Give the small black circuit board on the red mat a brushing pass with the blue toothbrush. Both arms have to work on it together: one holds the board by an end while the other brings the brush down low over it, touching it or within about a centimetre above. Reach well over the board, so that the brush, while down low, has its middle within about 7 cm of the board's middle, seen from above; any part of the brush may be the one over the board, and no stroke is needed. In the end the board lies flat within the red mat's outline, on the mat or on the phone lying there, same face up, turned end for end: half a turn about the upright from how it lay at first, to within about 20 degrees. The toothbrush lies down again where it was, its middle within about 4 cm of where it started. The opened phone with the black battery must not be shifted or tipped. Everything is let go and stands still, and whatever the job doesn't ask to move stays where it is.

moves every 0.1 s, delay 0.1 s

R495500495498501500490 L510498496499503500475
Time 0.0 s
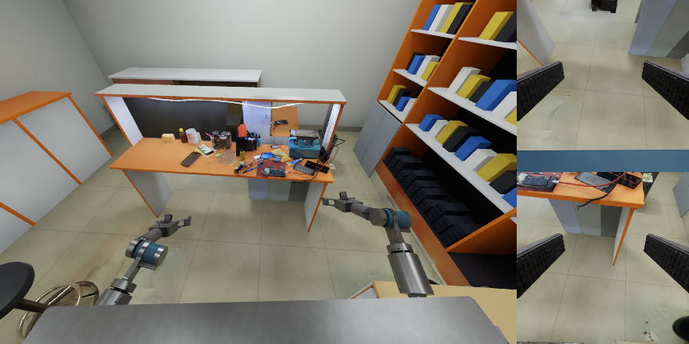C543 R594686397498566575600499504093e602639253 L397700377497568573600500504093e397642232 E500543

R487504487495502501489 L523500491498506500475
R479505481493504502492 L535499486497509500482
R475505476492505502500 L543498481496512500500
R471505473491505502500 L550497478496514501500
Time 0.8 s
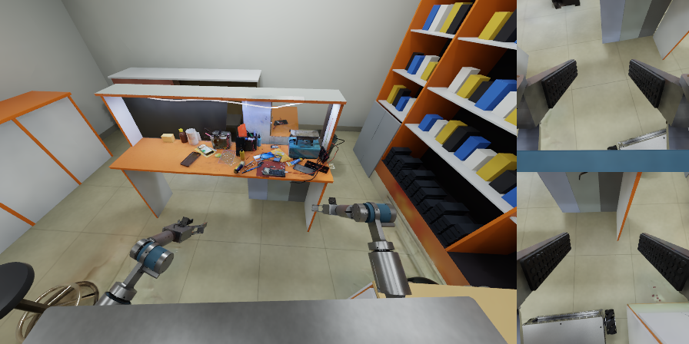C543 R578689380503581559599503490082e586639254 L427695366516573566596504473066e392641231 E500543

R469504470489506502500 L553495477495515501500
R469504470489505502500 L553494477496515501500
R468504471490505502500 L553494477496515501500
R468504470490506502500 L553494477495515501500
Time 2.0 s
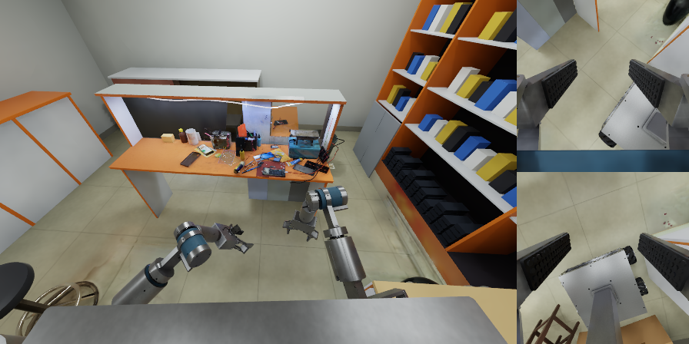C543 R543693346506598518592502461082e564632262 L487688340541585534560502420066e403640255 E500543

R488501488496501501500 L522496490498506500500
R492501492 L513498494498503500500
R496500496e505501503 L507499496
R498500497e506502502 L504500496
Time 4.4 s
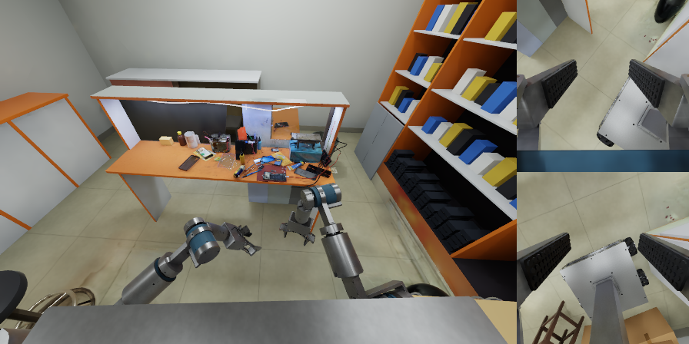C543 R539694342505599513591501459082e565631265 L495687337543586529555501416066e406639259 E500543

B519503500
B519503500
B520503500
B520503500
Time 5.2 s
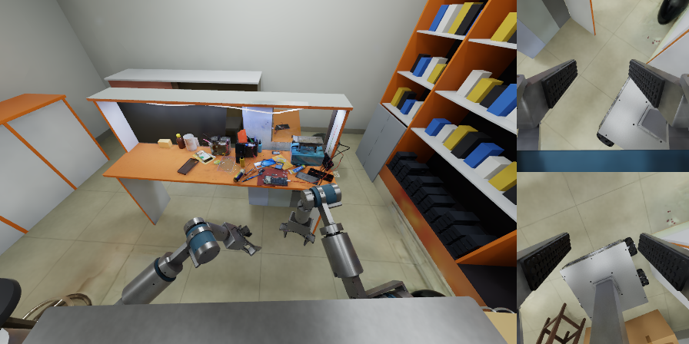C543 R539694342505599513591501459082e565631265 L495687337543586529555501416066e406639259 E500543

B519503500
B519503500
B519503500
B519503500
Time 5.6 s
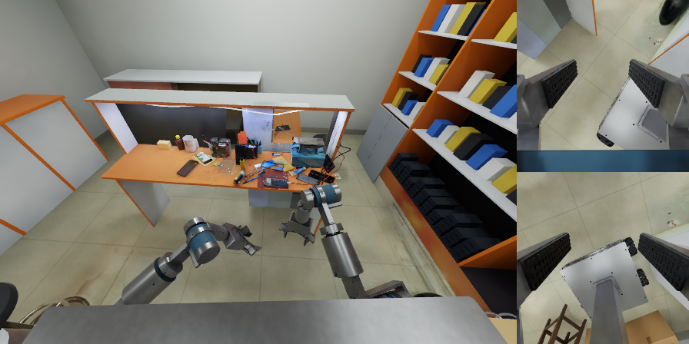C543 R539694342505599513591500459082e565631265 L495687337543586529555501416066e406639259 E500543

B520503500
B520503500
B520503500
B520503500
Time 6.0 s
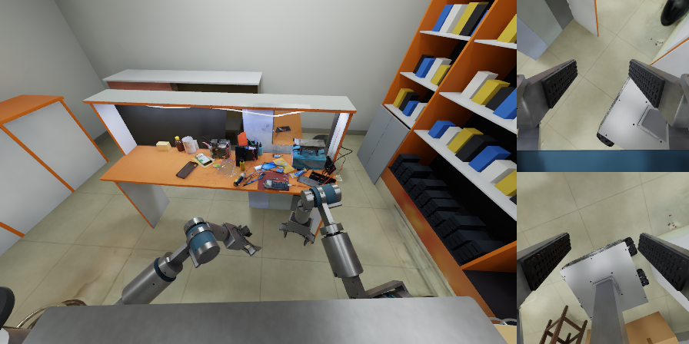C543 R539694342505599513591500459082e565631265 L495687337543586529555501416066e406639259 E500543

B519503500
B519503500
B519503500
B519503500
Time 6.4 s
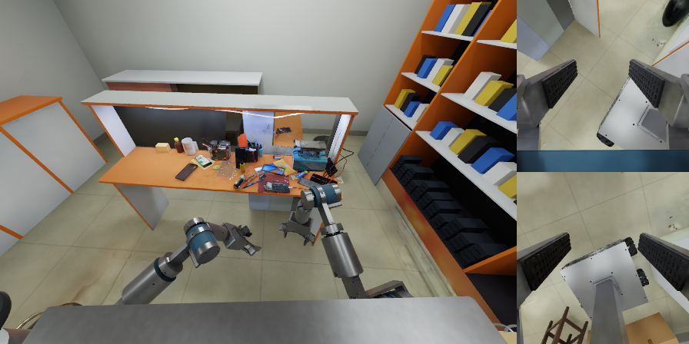C543 R539694342505599513591500459082e565631265 L495687337543586529555501416066e406639259 E500543

B519503500
B520503500
B520503500
B520503500
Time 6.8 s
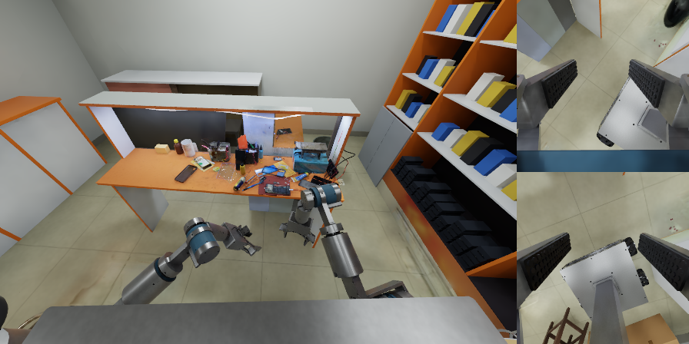C543 R539694342505599513591500459082e565631265 L495687337543586529555501416066e406639259 E500543

B520503500
B519503500
B519503500
B519503500
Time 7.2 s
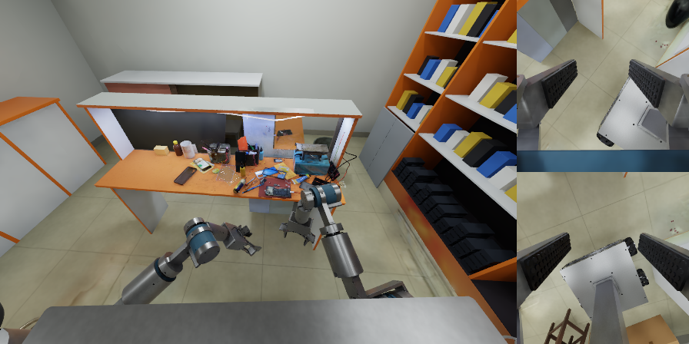C543 R539694342505599513591500459082e565631265 L495687337543586529555501416066e406639259 E500543

B519503500
B520503500
B520503500
B520503500
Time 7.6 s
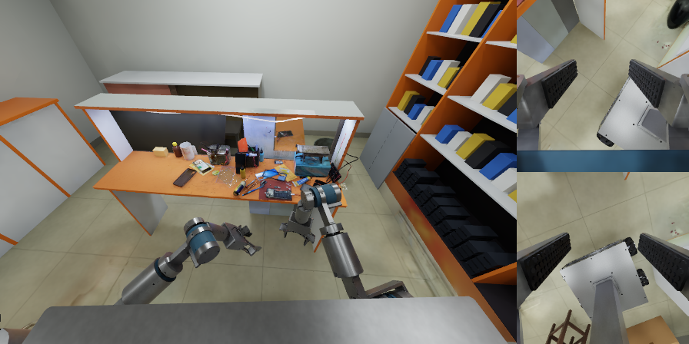C543 R539694342505599513591500459082e565631265 L495687337543586529555501416066e406639259 E500543

B519503500
B519503500
B519503500
B519503500
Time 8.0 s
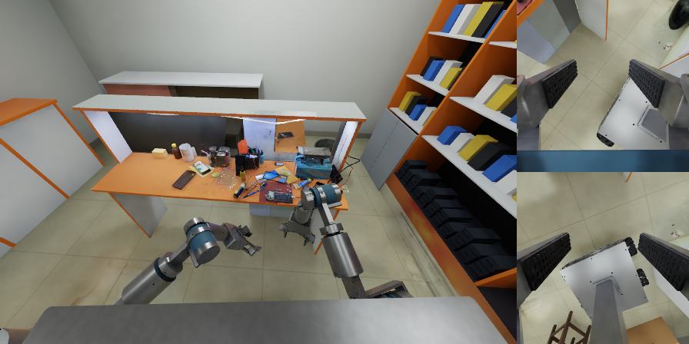C543 R539694342505599513591500459082e565631265 L495687337543586529555501416066e406639259 E500543

B520503500
B520503500
B520503500
B520503500
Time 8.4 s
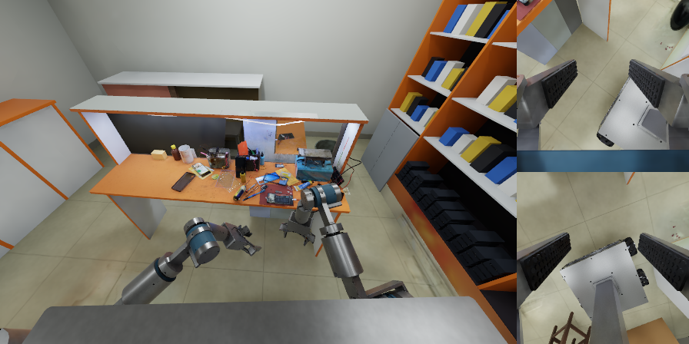C543 R539694342505599513591500459082e565631265 L495687337543586529555501416066e406639259 E500543

B519503500
B519503499
B519503500
B519503500
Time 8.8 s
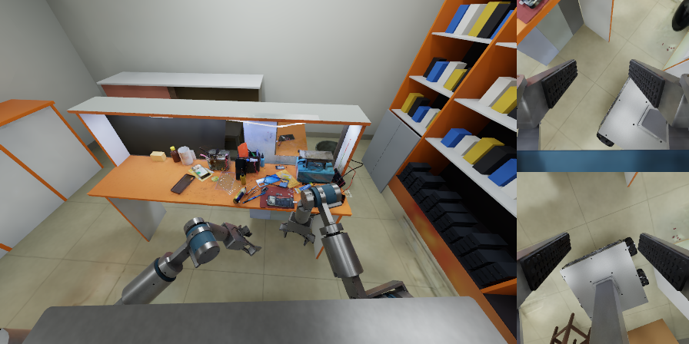C543 R539694342505599513591500459082e565631265 L495687337543586529555501416066e406639259 E500543

B520503500
B520503500
B520503500
B519503500
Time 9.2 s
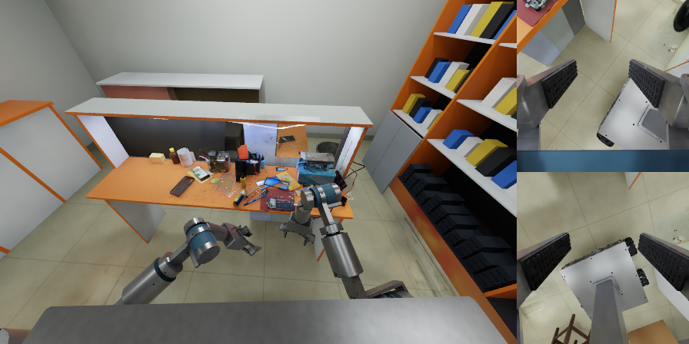C543 R539694342505599513591500459082e565631265 L495687337543586529555501416066e406639259 E500543

B519503500
B519503500
B519503500
B520503500
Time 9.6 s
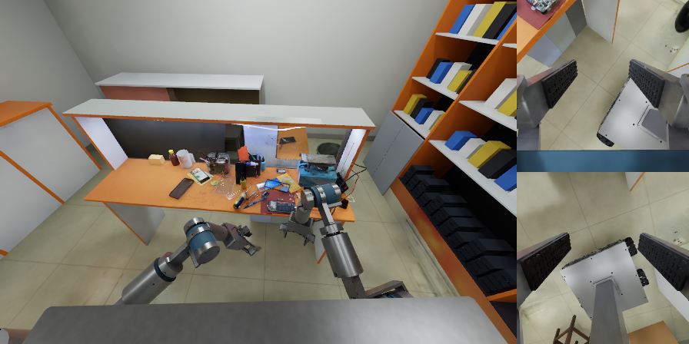C543 R539694342505599513591500459082e565631265 L495687337543586529555501416066e406639259 E500543

B520503500
B520503500
B519503500
B519503500
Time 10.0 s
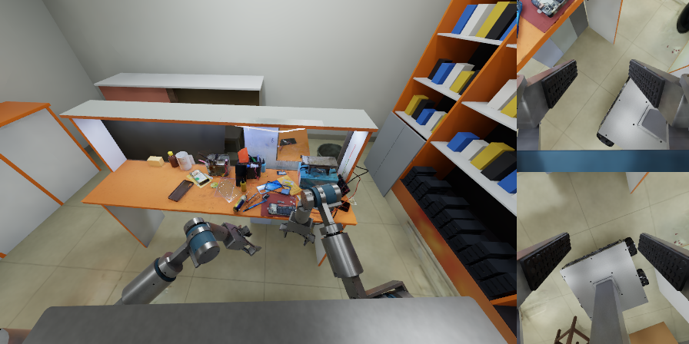C543 R539694342505599513591500459082e565631265 L495687337543586529555501416066e406639259 E500543

B519503500
B519503500
B520503500
B520503500
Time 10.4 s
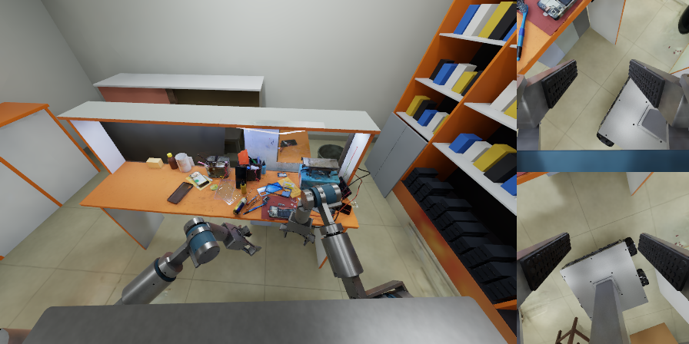C543 R539694342505599513591500459082e565631265 L495687337543586529555501416066e406639259 E500543

B520503500
B519503500
B519503500
B519503500
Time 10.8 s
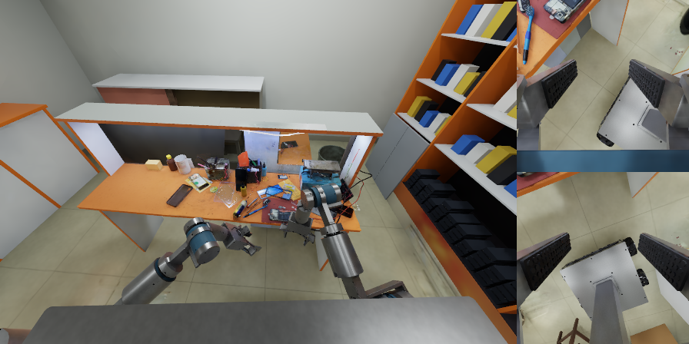C543 R539694342505599513591500459082e565631265 L495687337543586529555501416066e406639259 E500543

B519503500
B520503500
B520503500
B520503500
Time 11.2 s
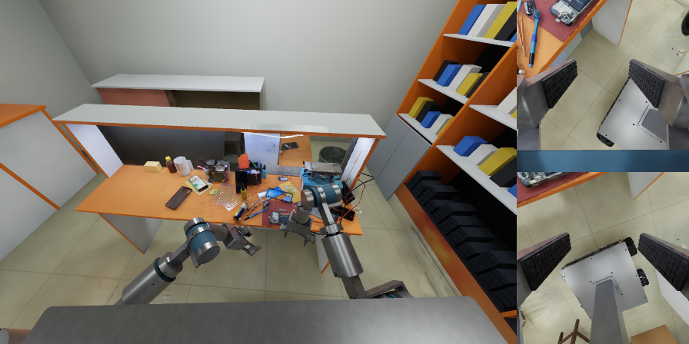C543 R539694342505599513591500459082e565631265 L495687337543586529555501416066e406639259 E500543

B519503500
B519503500
B519503500
B519503500
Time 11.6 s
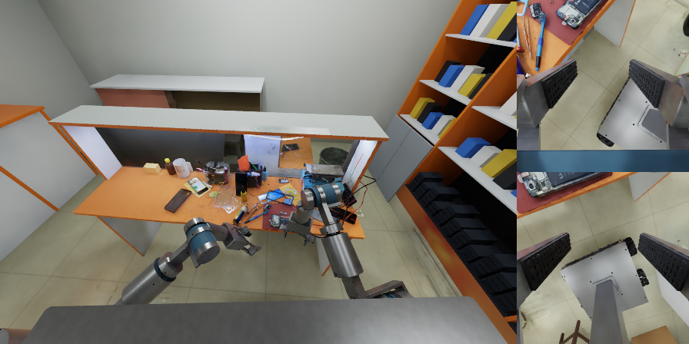C543 R539694342505599513591500459082e565631265 L495687337543586529555501416066e406639259 E500543

B520503500
B520503500
B520503500
B520503500
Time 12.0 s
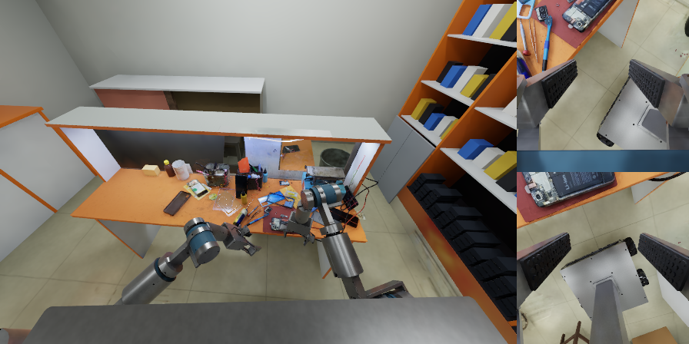C543 R539694342505599513591500459082e565631265 L495687337543586529555501416066e406639259 E500543

B519504500
B519504500
B519503500
B519503500
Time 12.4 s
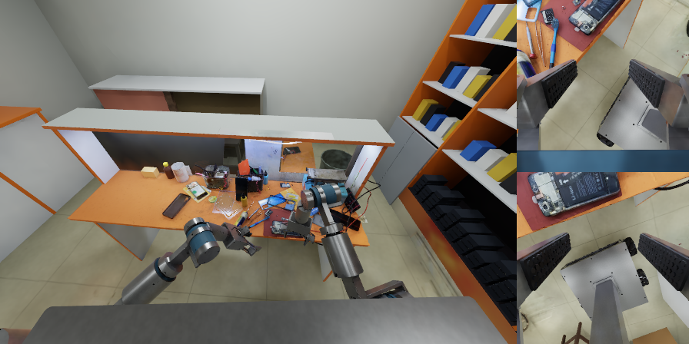C543 R539694342505599513591500459082e565631265 L495687337543586529555501416066e406639259 E500543

B520503500
B520503500
B520503500
B520503500
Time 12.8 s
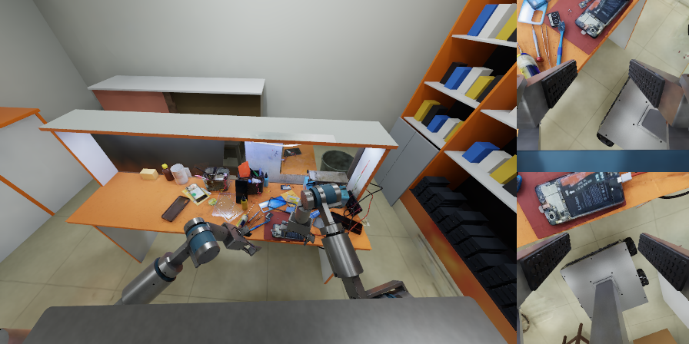C543 R539694342505599513591500459082e565631265 L495687337543586529555501416066e406639259 E500543

B519503500
B519503500
B519503500
B519503500
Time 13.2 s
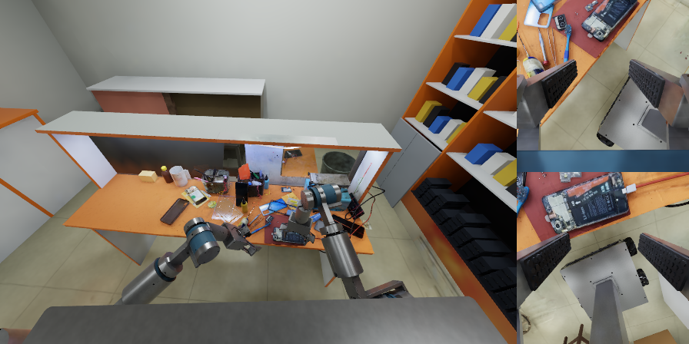C543 R539694342505599513591500459082e565631265 L495687337543586529555501416066e406639259 E500543

B519503500
B519503500
B520503500
B520503500
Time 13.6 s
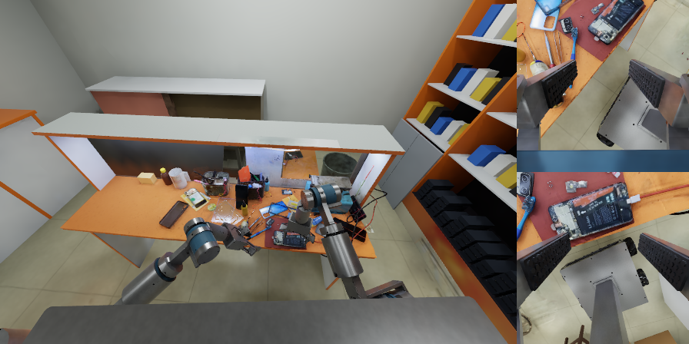C543 R539694342505599513591500459082e565631265 L495687337543586529555501416066e406639259 E500543

B520503500
B520503500
B519503500
B519503500
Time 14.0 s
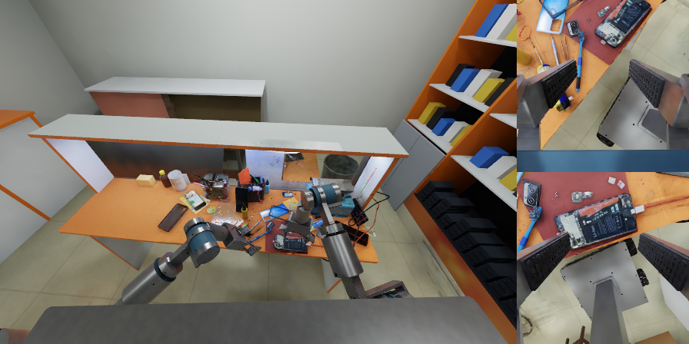C543 R539694342505599513591500459082e565631265 L495687337543586529555501416066e406639259 E500543

B519503500
B519503500
B520503500
B520503500
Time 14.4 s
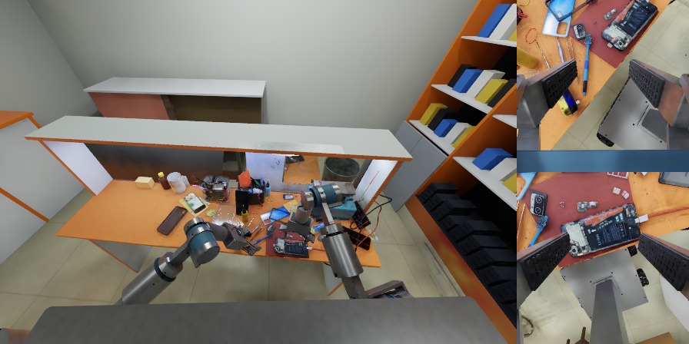C543 R539694342505599513591500459082e565631265 L495687337543586529555501416066e406639259 E500543

B520503500
B519503500
B519503500
B514503500
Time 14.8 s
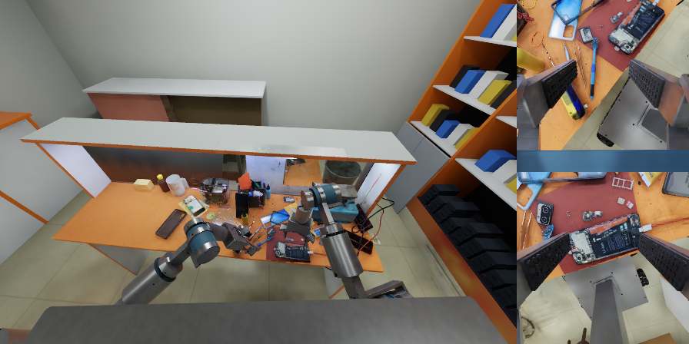C543 R539694342505599513591500459082e565631264 L495687337543586529555501416066e406639259 E500543

B509502500
B505502500
hold
hold
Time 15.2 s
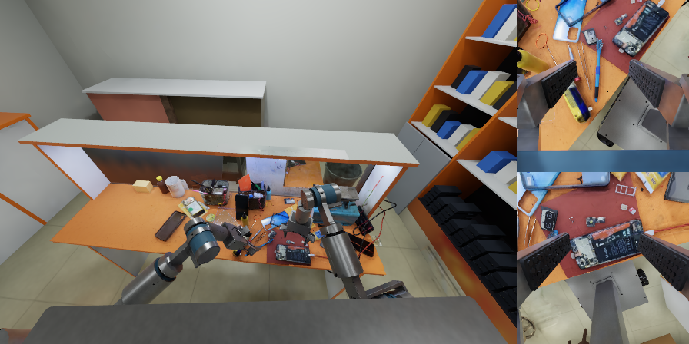C543 R539694342505599513591500459082e565631265 L495687337543586529555501416066e406639259 E500543

hold
hold
R500505503499500500471
R500511506498500501471
R500517510497500501480
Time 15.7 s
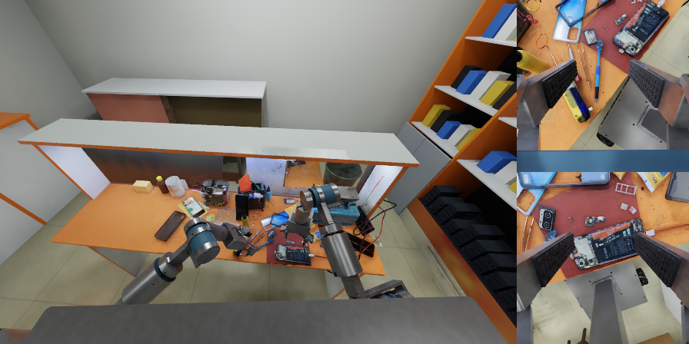C543 R539696342505599512591500459064e565631266 L495687337543586529555501416066e406639259 E500543

R500521512496500502500e513496519
R500524514496501502500e515495522
R502526516496501502500
R501522514496500502500
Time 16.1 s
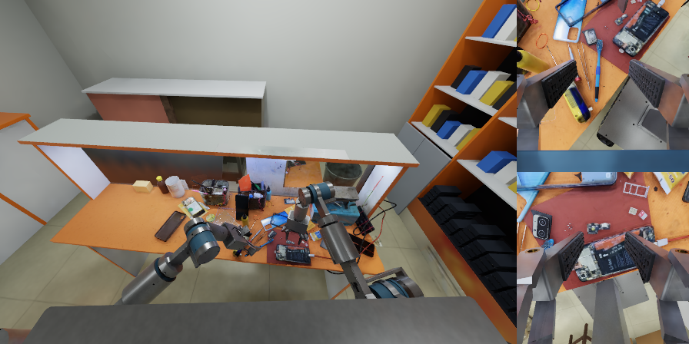C543 R539705347503600506591500459052e568629273 L495687337543586529555501416066e406639259 E500543

R500518511496500502500
R500513508
R500509506
R500504503e506498507
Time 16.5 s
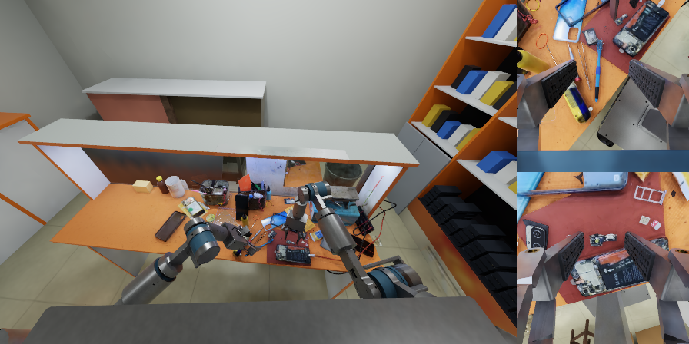C543 R539712351501600502591500459052e569626279 L495687337543586529555501416066e406639259 E500543

Re506499505
hold
hold
hold
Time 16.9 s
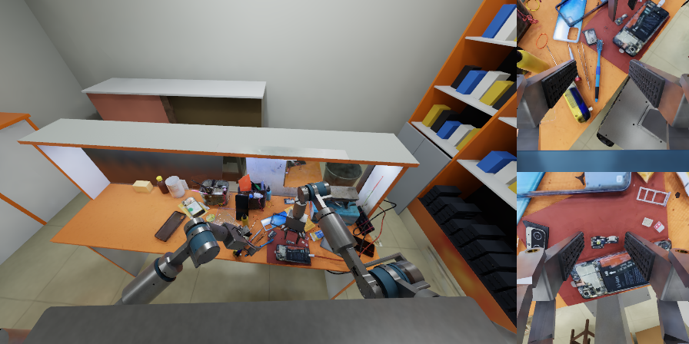C543 R539713352500600501591500459052e570626280 L495687337543586529555501416066e406639259 E500543

R501504500499500501500
R501509501498499501500
R501510501
R500508501
R500506500
